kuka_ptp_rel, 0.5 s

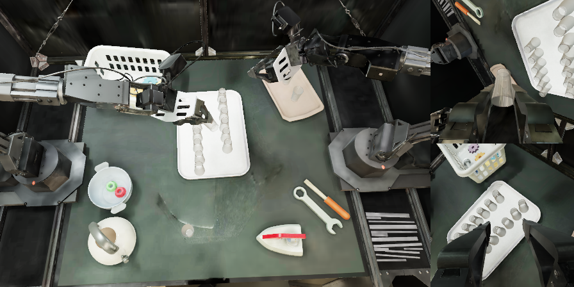R joints -25 -27 37 -4 29 24, 174 -132 253, 35 68 -65, 72 -63 -27, 45. L joints 1 -6 21 16 31 -79, 43 4 232, 14 -71 -69, 37 68 -63, 32. Camera -295 -3 842, 41 -2 -91, -5 -100 0

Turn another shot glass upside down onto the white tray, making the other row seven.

R: PTP_REL {A1 -11.77, A2 0.02, A3 0.99, A4 33.83, A5 -0.69, A6 -42.41}
R: GRIP(45.6)
L: PTP_REL {A1 13.76, A2 -1.35, A3 1.33, A4 -33.75, A5 -2.22, A6 37.57}
L: GRIP(26.4)
